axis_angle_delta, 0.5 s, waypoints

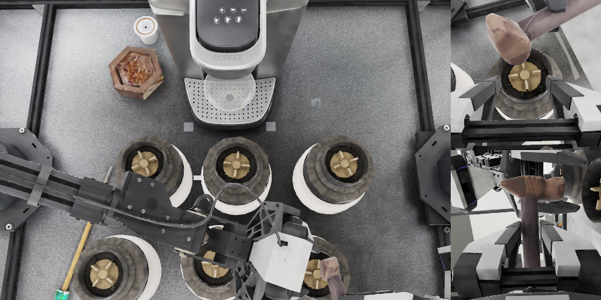R -210 -148 231, 28 96 -7, -4 -6 -100, 19. L -171 -112 172, -22 -77 -60, -96 29 -2, 54. Camera -163 -2 805, 27 2 -96, 0 -100 -2

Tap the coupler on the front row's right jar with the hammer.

right position: 0.0 0.0 -0.2; rotation: -0.51 -0.76 -0.40 0.7; gripper: 0.0
left position: -0.1 -0.1 0.5; rotation: -0.85 0.53 0.01 0.8; gripper: 5.4
